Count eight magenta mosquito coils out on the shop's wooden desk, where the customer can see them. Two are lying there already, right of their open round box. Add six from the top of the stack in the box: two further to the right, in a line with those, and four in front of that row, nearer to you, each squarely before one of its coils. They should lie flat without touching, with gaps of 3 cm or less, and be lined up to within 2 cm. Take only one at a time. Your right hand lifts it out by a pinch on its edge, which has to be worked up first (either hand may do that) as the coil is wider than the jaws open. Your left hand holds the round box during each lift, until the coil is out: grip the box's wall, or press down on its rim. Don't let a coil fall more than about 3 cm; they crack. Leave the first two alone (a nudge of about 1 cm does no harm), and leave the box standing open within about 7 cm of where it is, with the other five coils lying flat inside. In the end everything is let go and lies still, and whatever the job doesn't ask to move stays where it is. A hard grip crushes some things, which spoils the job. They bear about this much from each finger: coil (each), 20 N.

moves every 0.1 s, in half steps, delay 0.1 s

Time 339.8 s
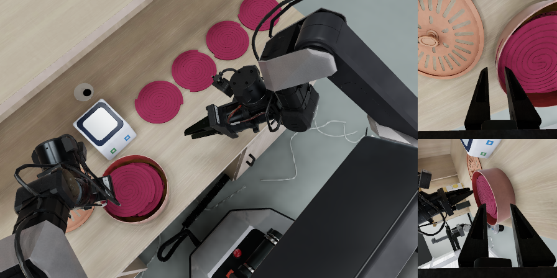C573 R491694308413546485546589506026 L441704280496599514597501525017

R464500446500492506500 L503522497
R467502452500492506500 L503520497499500499491
R468504453501492504500 L503518497499500499491
R469506458500494503500 L503518497
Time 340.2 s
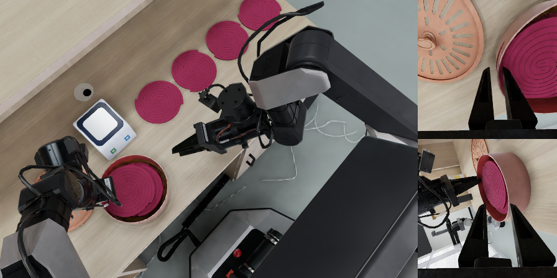C573 R485694300412543482543590508026 L442706280497599514597500525007

R471506459500494503500 L502518496
R472508463 L502520496
R476510468500496503500 L502520496
R484508479 L502514496
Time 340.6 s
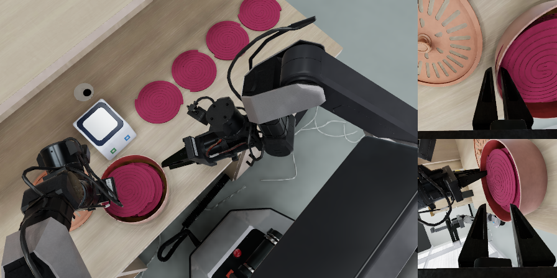C573 R480694293412542479541591509026 L442709280497599514597500525007

R487510485 L502510496
R485510487501498501500 L502508496
R485510484 L502508496
R488512487 L502508496
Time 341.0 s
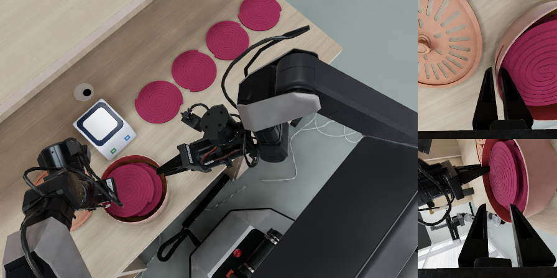C573 R477696290412541478540591510026 L442709280497599514597500525007

R488512490 L502508496
R489512491499498501500 L502508496
R490512495 L501506499499502501493
R492514497 L501506499499502501493
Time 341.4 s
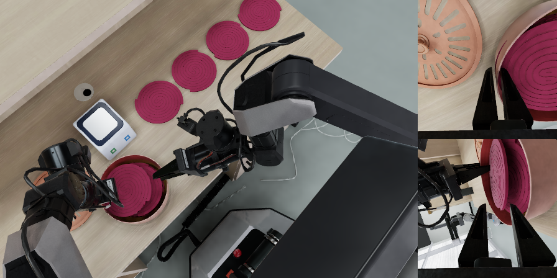C573 R476698289412541478540591510026 L442710280497599514597499525004

R494510497 L501506499
R497506497 L501504499
R496502498 L500504500
R497500500 L499504499
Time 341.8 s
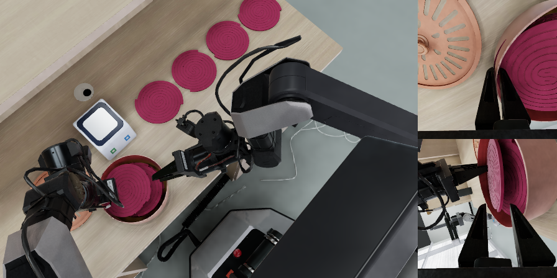C573 R475698288412541477540591510026 L442710280497599514597499525004

L500506497
L501504499
L499504499
L499504499
L499504499
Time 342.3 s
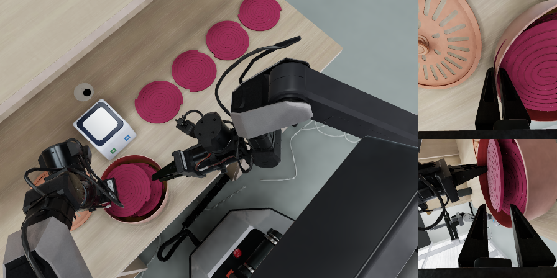C573 R475699288412541477540591510026 L442710280497599514597499525004

L500504497
R482512495 L501504499
R465524491 L500504497
R460526485 L499504499
R464524487 L499504499
R468512489 L500504497
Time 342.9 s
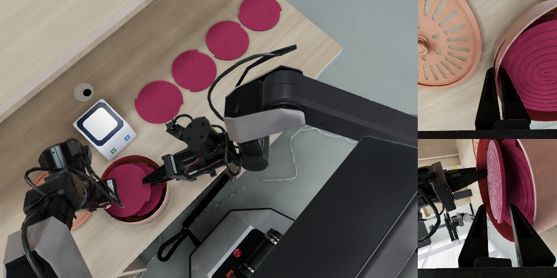C573 R468702286412540477539591510026 L442710280497599514597500525004

R472506490 L501504499
R476490492501498501491 L500504500
R480480493501498501491 L499504499
R489480497500500500483 L499504499
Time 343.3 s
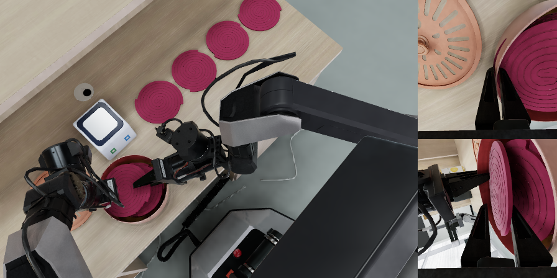C573 R464702285412541476540591510014 L442710280497599514597500524004

R492480500501500501488 L501504499
R496486501 L501504499
R496486501 L500504497
R503478503 L499504499
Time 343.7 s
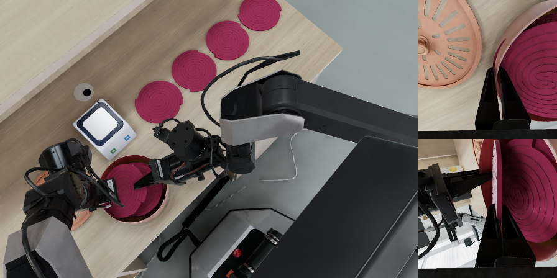C573 R464702285413543476541590510004 L442710280497599514597500524004

R513470505 L500504497
R521464508 L501504499
R522458509 L501504499
R525464510 L500504497
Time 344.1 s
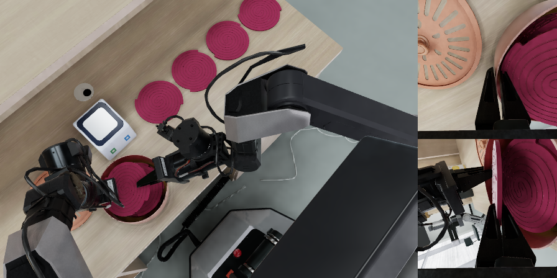C573 R467697285412542476541591510004 L442710280497599514597500524004

R525466510 L500504497
R524470508 L501504499
R521470508 L501504499
R524468508 L500504497
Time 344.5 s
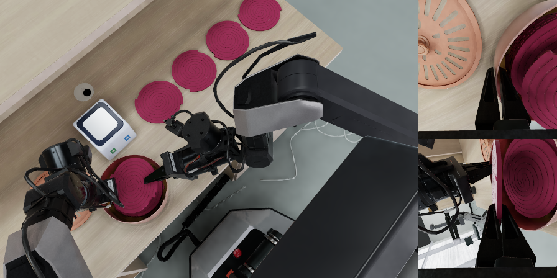C573 R472692286412542476541591510004 L442710280497599514597500524004

R527464508 L500504497
R515474508 L501504499
R504484504 L501504499
R503494503 L500504497
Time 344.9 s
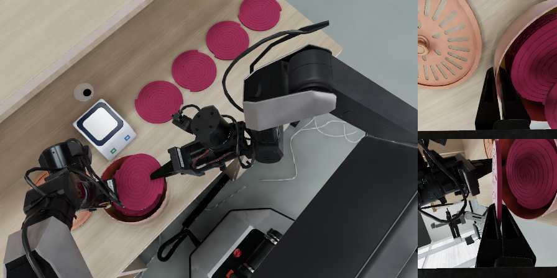C573 R475689287412542476540591510004 L442710280497599514597500524004

R501496501 L500504497
R501496501 L501504499
R501496501 L501504499
L501504499
L500504497
L500504497
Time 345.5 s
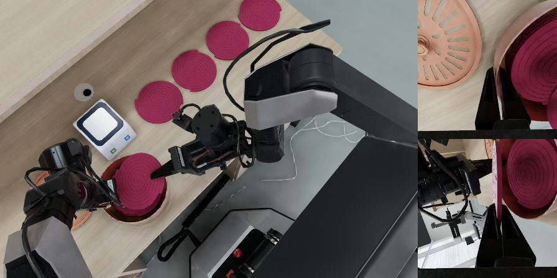C573 R475688288412541476540591510004 L442710280497599514597500524004

L501504499
R518498519499504499500 L501504499
R535496538500508497500 L500504497
R547496555500512494500 L500504497
R550494555499512493500 L501504499
R550494555499514493500 L501504499
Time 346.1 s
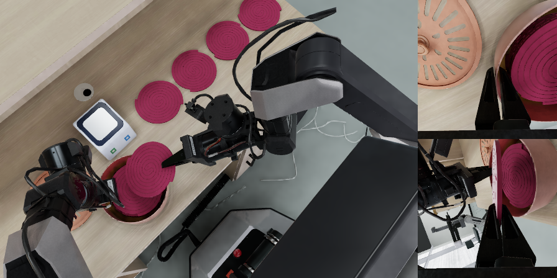C573 R484688297412545483544589508004 L442710280497599514597500524004

R548494556497516494500 L501504499
R548496556499516493500 L500504497
R550500555499516493500 L500504497
R548498556499518493500 L501504499
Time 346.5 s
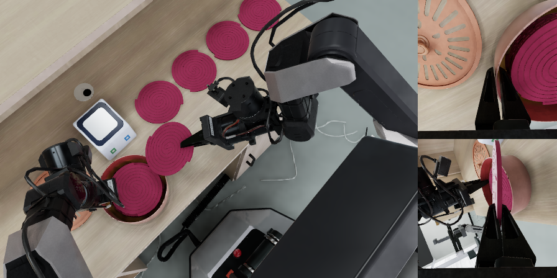C573 R493687307413548490548588503004 L442710280497599514597500524004

R550502555499518490500 L501504499
R550500555499520490500 L500504497500498500514
R551500556499520490500 L500504497500498500509
R550502555499520490500 L501486499500500497505
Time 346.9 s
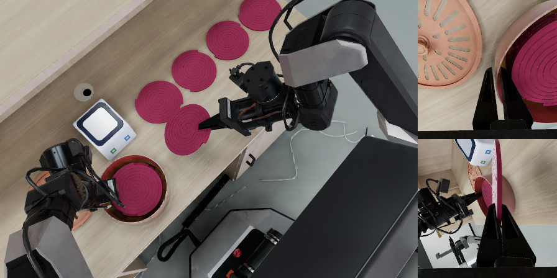C573 R502688317416554500554584496004 L442712279496599512597501525013

R550504557499520490500 L498458504
R551506556499520490500 L495444510
R551506556499522490500 L497442511
R551506556498522489500 L501456510
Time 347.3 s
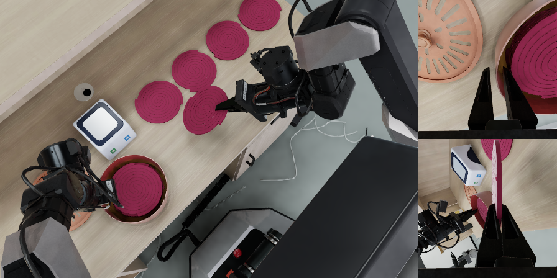C573 R512689328420559511558581488004 L442706279497599512597500525013

R551504556498520489500 L505468509
R551502556498520491500 L511476509
R550502555499520493500 L514480509
R551506553500518492500 L522482512503500500505
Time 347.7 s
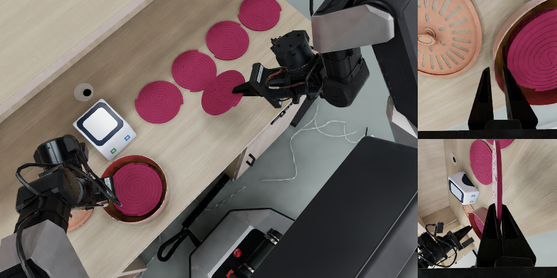C573 R522690339426564521561577479004 L443703279497599512597500525013

R551506553499516490500 L529484514503500500505
R553506558498516491500 L540488515503500500508
R550502560500516494500 L545488516503500500505
R548502559502514496500 L546488518
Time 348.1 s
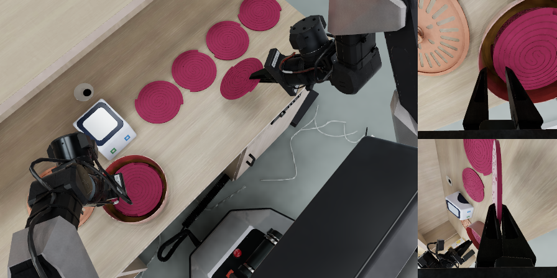C573 R533691351433569528563572471004 L451703281496599511597501526021

R550504557500512494500 L544488519
R550504560500512494500 L546488518
R548502559500510497500 L545490516
R547502557 L543490518
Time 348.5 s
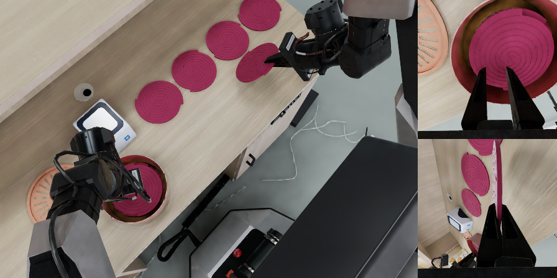C573 R542692360437571531563570468004 L458702283496599511597501526021

R550506557 L542490516504500499505
R552506560 L540492515504500499505
R554510559 L539492513
R552510560 L538492514
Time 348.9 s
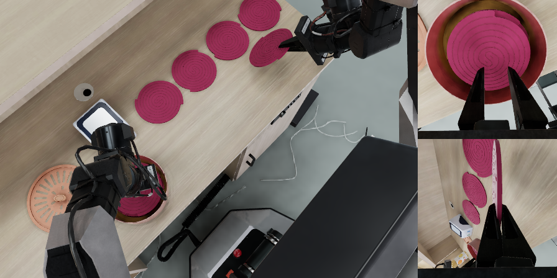C573 R551692370437571532563571468004 L465702285496599512596500527026

R551510559 L538492514
R553510558 L535492514
R551512556 L535492514
R546524550 L533492513
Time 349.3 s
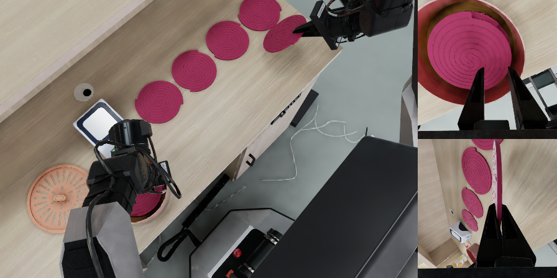C573 R561693381437571532563571468004 L471702287496599513596500527026

R540536544 L533492513
R528544528 L531490513
R522544518 L531490513
R517536504497500500509 L525494510
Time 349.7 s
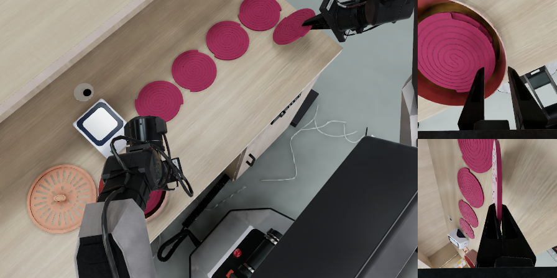C573 R567700387437571532563570467004 L477702289496599513596500527026

R519526497500500500509 L522496509
R519526491500502500515 L515500508
R520532487497502500510 L512500508
R519538485494500500510 L508502506
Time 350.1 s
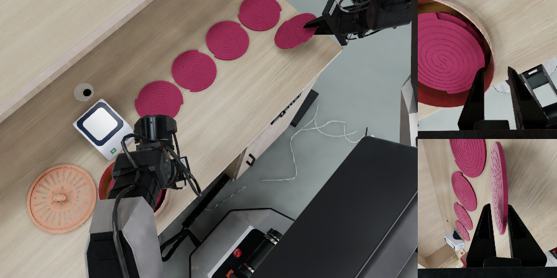C573 R570704387437570533563571469021 L480704289496599512597500526026

R518542487496502498506 L505502506
R516544488 L503502506
R515546487 L503500506
R515544489 L504502504
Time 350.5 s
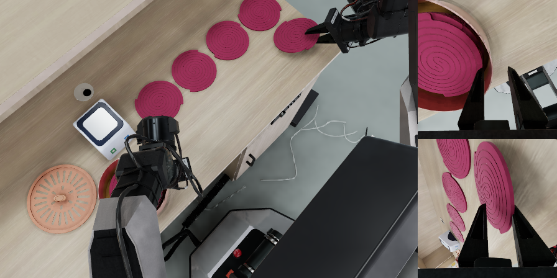C573 R572710385437571533563571468026 L481705289496599512597500526026

R510540491 L503502503
R516526488 L503502503
R523512484 L501502504
R522490485 L501500504
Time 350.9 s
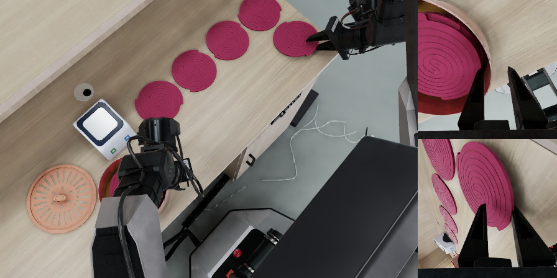C573 R575714384438571533563570468026 L481707289496599513597500526026

R516474488 L501500504
R506464489 L500500506
R500462492 L501502504
R496466490 L500502503
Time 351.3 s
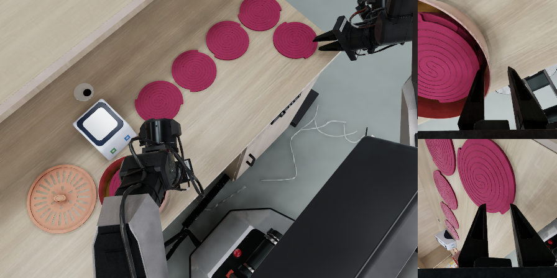C573 R577709381438571533563570467026 L481709289496599512597500526026

R496470490 L498500504
R497480494 L498498504
R497486494 L498496504
R496488493 L500496506
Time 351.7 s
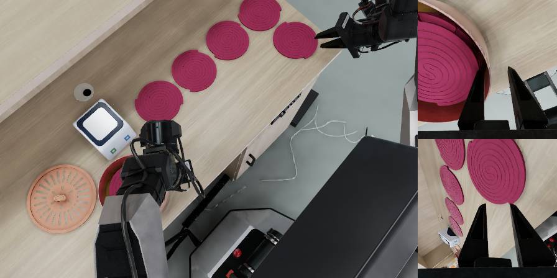C573 R577705380438571533563570467026 L481710289496599512597500526026

R495488491 L500494506
R497492494 L498494504
R497492494 L498492504
R496490493 L498492504
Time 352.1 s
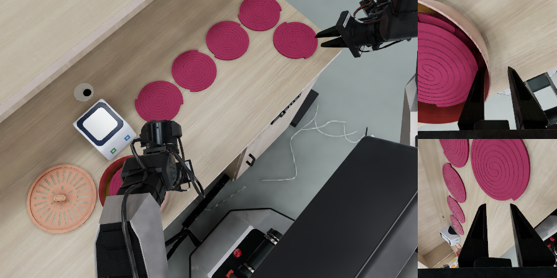C573 R576703379438571533563570468026 L481711289496599512597500526026

R493490493 L500494503
R496494496 L498494504
L500496503
hold
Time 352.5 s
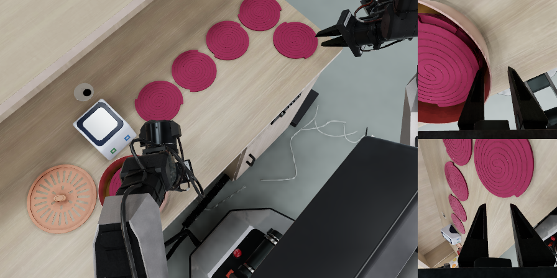C573 R576701379438571533563571468026 L481710290496599513597500526026

hold
hold
hold
hold
R482500484 L500500500500498500520
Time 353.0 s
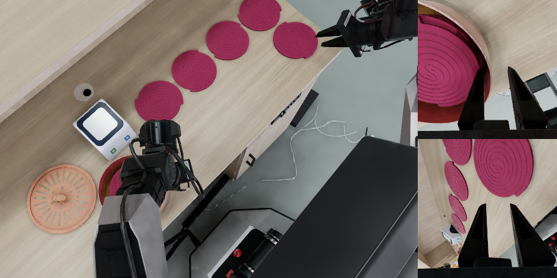C573 R575701378438571533563570467026 L481710290496599513596500526031

R463496469 L500500500500498500520
R450494457 L500500500500500500531
R447492454 L500500500500500500522
R444492451 L500500500500500500519
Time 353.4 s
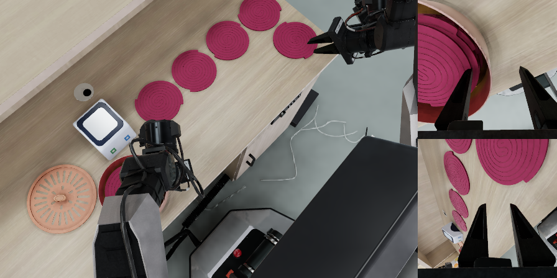C573 R568700371438571533562570466026 L481710290496599513596500527065

R444492451 L500500500500500500509
R441492451 L500500500500500500505
R443492452
R441492451500492503500 L500474500
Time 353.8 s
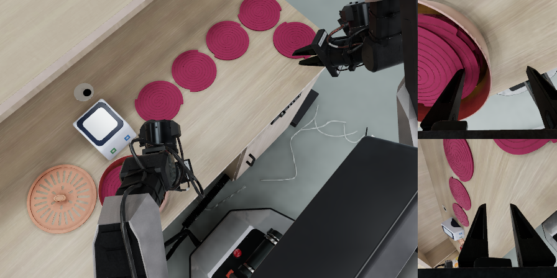C573 R557699362438571533563570466026 L481710290496599513596500527075

R441492453501490504500 L500450500
R441494456501490504500 L494448503500500500492
R440496455501488504500 L494460503503500500492
R438496456501486504500 L485482495500500500487
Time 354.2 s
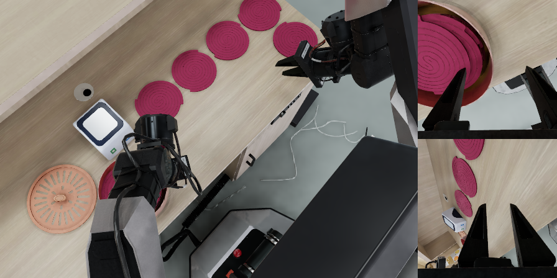C573 R544697353433569529562573471026 L479701290496599514596500527065

R437498458500486506500 L476494489499500499491
R435496462500486506500 L454500485499498499475
R435496465500484506500 L439500480500498500479
R432494467502482509500 L430500480500496500472
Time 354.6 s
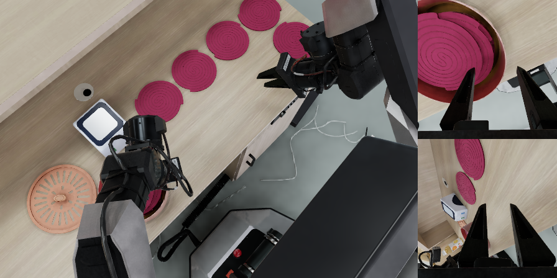C573 R532697345429567522562575476026 L471701287496599513596500527035

R431492469502484509500 L432500479500496500482
R432496467502484509500 L436502480499496501487
R434496463502482509500 L439502480499496501495
R437496460502482509500 L443502482
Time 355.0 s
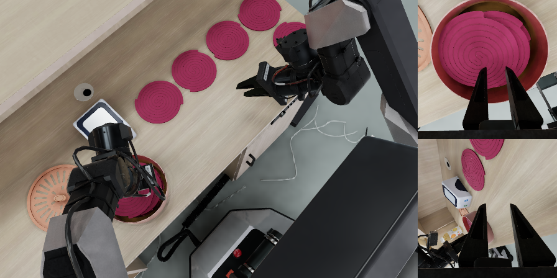C573 R521695339423562515560578484026 L460701284495599513596501528018

R438498459501482510500 L443502482
R441500453500482508500 L447502483
R443500452501480507500 L451502485
R446500449502480509500 L454500488
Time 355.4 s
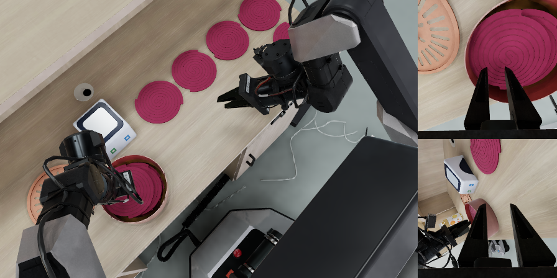C573 R510694330419558505557581491026 L449702281495599513596501529018

R447500448502482509500 L455500487
R450502445502482509500 L465506489
R450500443501482510500 L478512491
R453502443500482508500 L490518495
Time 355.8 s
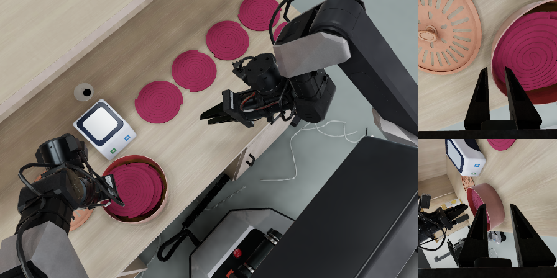C573 R500694319415553495553585498026 L442701279494599514596501529018

R453502443501482507500 L496522496
R454500447502484509500 L497522497
R457502447501484507500 L500522497
R460504450503486506500 L500522497499500499491
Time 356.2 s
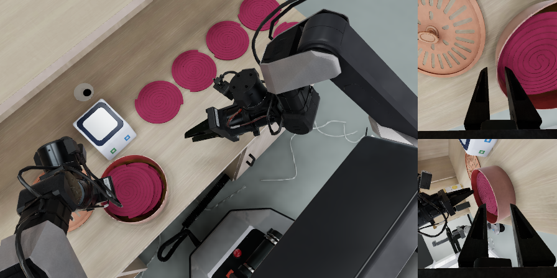C573 R491694307414548485548588505026 L441705279495599513596501529015

R461502452503488506500 L502522496499500499491
R464504454500490506500 L502520496499500499495
R465504459501490504500 L502518496
R468508462501492504500 L500518497
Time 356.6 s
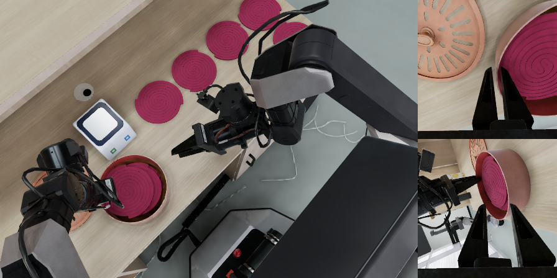C573 R484694298413545479545589508026 L442708279495599513596501529006

R468506465501492504500 L500518497
R470510468501492504500 L500520497
R473510473501494504500 L500518497
R484510482 L499514496
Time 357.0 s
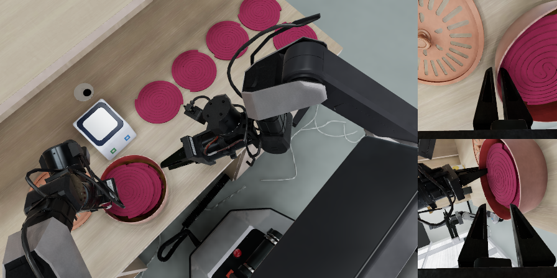C573 R479695293413543475542590510026 L442710279495599514596501529006

R487510485 L500510494
R485510487501498501500 L500510494
R484510485 L500508494
R486512488500496500500 L500508494
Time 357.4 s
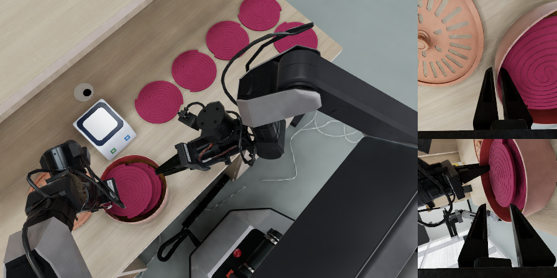C573 R477696290413542474541591511026 L442710279495599514596501529006

R489512491 L500508494
R489510494 L500508494
R490512492 L500508497499500499494
R492512494501498501500 L501506499499500499494
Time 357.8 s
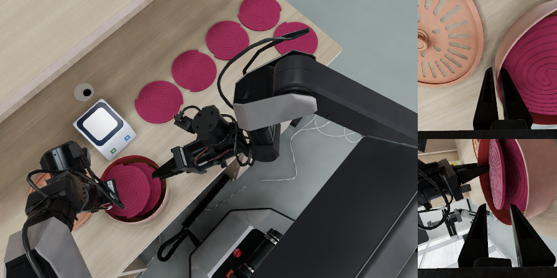C573 R475698289414543473541590511026 L442711279496599514596499529004

R494510497
R496506498
R496502501 L500504500
hold
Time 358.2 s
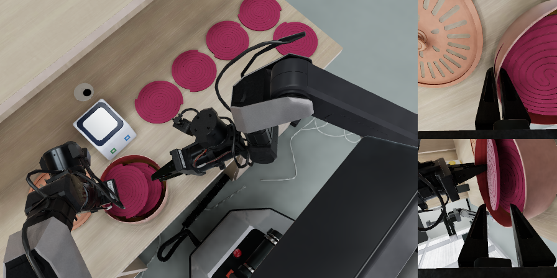C573 R475699289414543473541590512026 L442711279497599514596499529004

L501504499
hold
hold
hold
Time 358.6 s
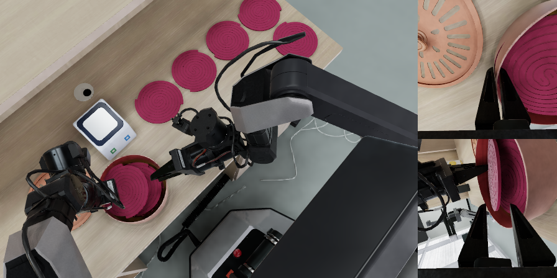C573 R475699289413542473541591512026 L442711279497599514596499529004

hold
R482510498
R464522493
R458526487
R464526484
R469514487
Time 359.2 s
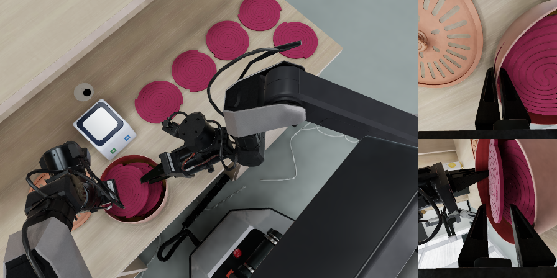C573 R467703287413542473540591513026 L442711279497599514596499529004

R474506489
R479492492500500500490
R482482492500500500490
R489482497500500500484
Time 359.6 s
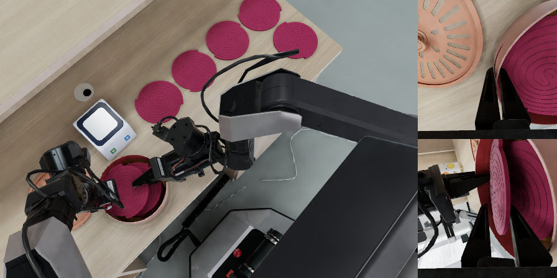C573 R463704285414544473541590513018 L442711279497599514596499529004

R492480500499500501489
R496486501
R496488501
R503480503
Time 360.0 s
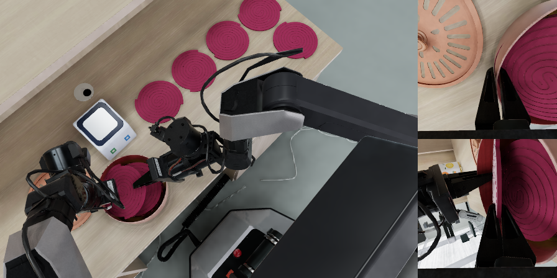C573 R463703285415544472542590513004 L442711279497599514596499529004

R514472506
R519464509
R521460511
R528456513
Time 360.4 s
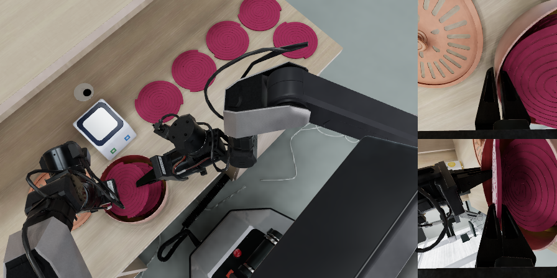C573 R467697286414544473542590513004 L442711279497599514596499529004

R535452511
R535448514
R535444514
R521462511
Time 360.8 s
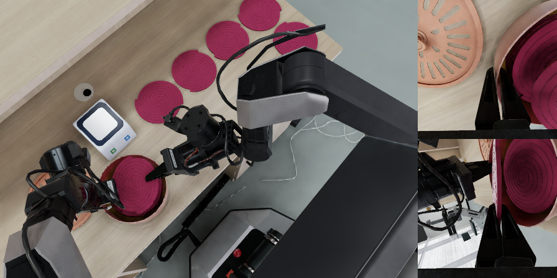C573 R474690288414544473542590513004 L442711279497599514596499529004

R505478506
R501492501
hold
hold
